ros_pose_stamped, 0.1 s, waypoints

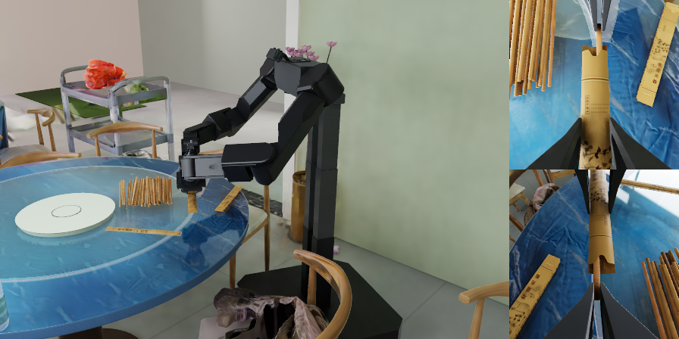R 525 -67 116, 14 78 -61, 98 -17 0, 6. L 554 56 115, -12 -63 -77, -98 18 0, 28. Base. Camera 861 1728 813, -29 -89 -34, -95 31 0
right_pose: {position: {x: 0.5255, y: -0.0669, z: 0.1163}, orientation: {x: -0.688, y: -0.575, z: -0.338, w: 0.286}}
right_gripper: {position: 0.0058}
left_pose: {position: {x: 0.5537, y: 0.0560, z: 0.1147}, orientation: {x: 0.603, y: -0.722, z: 0.216, w: 0.262}}
left_gripper: {position: 0.0279}
base: {forward: 0.0000, left: 0.0000, turn_left: 0.000}

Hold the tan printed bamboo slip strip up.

right_pose: {position: {x: 0.5249, y: -0.0555, z: 0.1188}, orientation: {x: -0.686, y: -0.572, z: -0.345, w: 0.289}}
right_gripper: {position: 0.0141}
left_pose: {position: {x: 0.5542, y: 0.0564, z: 0.1146}, orientation: {x: 0.605, y: -0.721, z: 0.217, w: 0.261}}
left_gripper: {position: 0.0223}
